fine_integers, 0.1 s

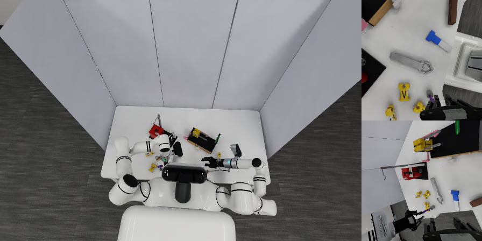R 251 -131 207, 16 81 -57, -34 -50 -80, 46. L 241 125 128, -4 4 -100, -96 -29 3, 18. Camera -151 -2 1458, 48 3 -88, 7 -100 0
25089,-13053,20710,-21286,4654,239,4582,24071,12451,12826,-25198,18631,912,1848

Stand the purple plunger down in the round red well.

25102,-13027,20723,-21274,4649,251,4564,24534,14603,14352,-24130,17590,3112,1850
